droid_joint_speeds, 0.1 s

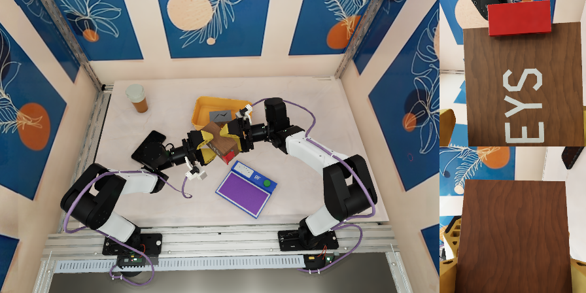R joints 22 88 56 2 -71 60, 283 -29 233, -8 98 -16, 2 -16 -99, 72. L joints -31 88 27 73 44 82, 263 17 234, 25 -96 15, 4 -15 -99, 93. Camera -172 -12 961, 51 0 -86, -2 -100 -2

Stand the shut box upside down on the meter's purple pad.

[0.00, 0.00, 0.01, -0.02, 0.00, -0.02, 0.33, 0.38, -0.70, -0.66, -0.06, -0.01, 0.01, 0.00]
